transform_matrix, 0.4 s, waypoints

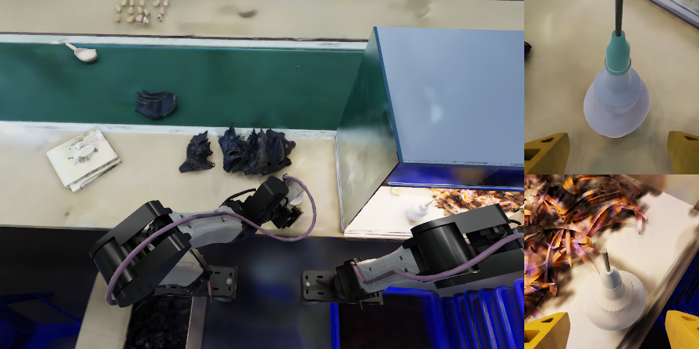R 156 -598 57, 47 -58 -67, -79 -62 -2, 62. L 220 -50 34, 49 -53 -69, -73 -68 0, 64. Camera -82 13 810, 44 2 -90, 4 -100 0
right matrix: 0.399 -0.788 0.468 0.156 -0.535 -0.615 -0.579 -0.598 0.744 -0.020 -0.667 0.057; gripper: 0.062
left matrix: 0.473 -0.730 0.493 0.220 -0.506 -0.683 -0.527 -0.050 0.721 0.000 -0.693 0.034; gripper: 0.064

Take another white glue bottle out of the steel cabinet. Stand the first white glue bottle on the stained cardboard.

right matrix: 0.395 -0.798 0.454 0.165 -0.527 -0.602 -0.599 -0.610 0.752 -0.003 -0.659 0.051; gripper: 0.061
left matrix: 0.451 -0.723 0.524 0.237 -0.469 -0.691 -0.550 -0.067 0.759 0.002 -0.651 0.040; gripper: 0.062
